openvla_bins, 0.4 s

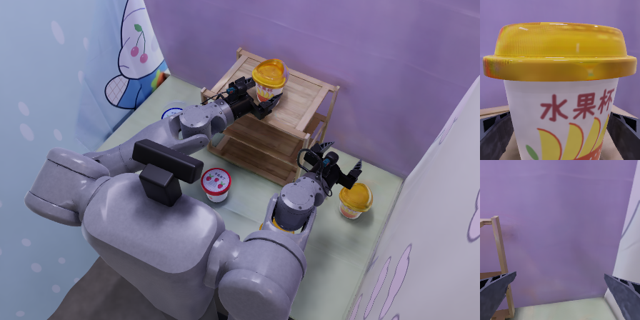R 280 -19 1016, 65 -51 56, 75 55 -37, 82. L 86 -201 1080, 79 -49 37, 62 65 -44, 76. Camera 1107, 0 -56 -83

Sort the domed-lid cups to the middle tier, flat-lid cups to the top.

119 171 141 133 138 137 253 124 130 120 128 128 128 206
